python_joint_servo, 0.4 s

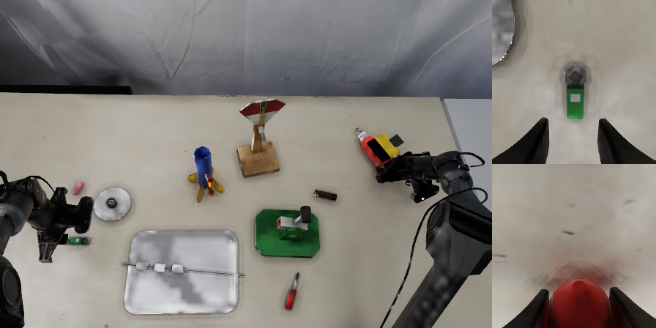R joints -28 136 -92 42 41 96, 487 -446 20, 48 23 -85, -44 90 -1, 42. L joints 16 101 -55 -2 49 107, 283 369 64, 1 0 -100, -100 1 -1, 33. Camera -4 -3 926, 48 -5 -88, -2 -100 4
right.servo_j([-0.484, 2.375, -1.599, 0.734, 0.716, 1.679])
right.gripper.move(0.042)
left.servo_j([0.272, 1.761, -0.963, -0.043, 0.860, 1.865])
left.gripper.move(0.033)

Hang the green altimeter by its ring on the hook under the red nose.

right.gripper.move(0.000)
left.servo_j([0.275, 1.780, -0.961, -0.038, 0.850, 1.873])
left.gripper.move(0.032)
